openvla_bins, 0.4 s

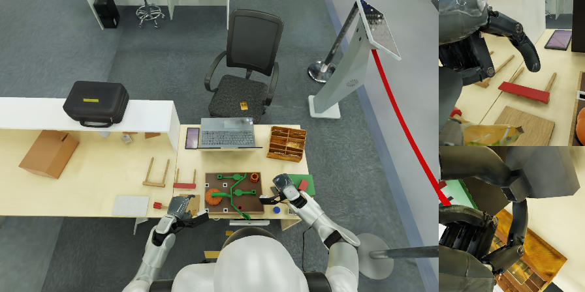R 328 229 1258, 25 29 92, -47 -80 38, 15, tips 29 114 122, 18 138 133, 2 107 74, -20 110 78, -39 109 74. L -126 285 1106, 35 26 90, 11 94 -31, 57, tips 55 -101 121, 63 -165 129, 28 -105 68, 7 -114 72, -12 -119 68. Camera 1291, -1 -46 -89

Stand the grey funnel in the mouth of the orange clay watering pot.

117 118 104 118 97 151 0 128 128 128 128 128 128 128 128 128 128 128 128 128 128 128 136 123 129 131 146 113 207 128 134 130 131 119 126 128 128 128 128 128 128 128 128 128
